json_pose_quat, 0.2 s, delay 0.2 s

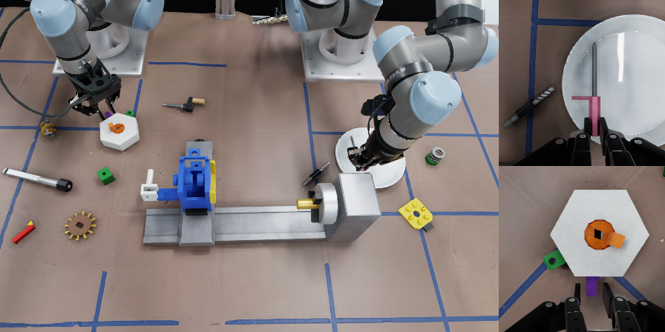R 281 -310 32, 1 4 -100, 68 -73 -2, 29. L 452 340 60, -12 -5 -99, -7 100 -4, 13. Camera 869 17 792, -49 6 -87, 2 100 5
{"right": {"position": [0.281, -0.310, 0.032], "rotation": [0.015, -0.931, -0.365, -0.013], "gripper": 0.029}, "left": {"position": [0.452, 0.340, 0.060], "rotation": [0.063, 0.032, -0.997, 0.021], "gripper": 0.013}}

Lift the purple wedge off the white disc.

{"right": {"position": [0.281, -0.309, 0.030], "rotation": [0.015, -0.932, -0.361, -0.013], "gripper": 0.000}, "left": {"position": [0.455, 0.305, 0.063], "rotation": [0.040, 0.129, -0.990, 0.052], "gripper": 0.000}}
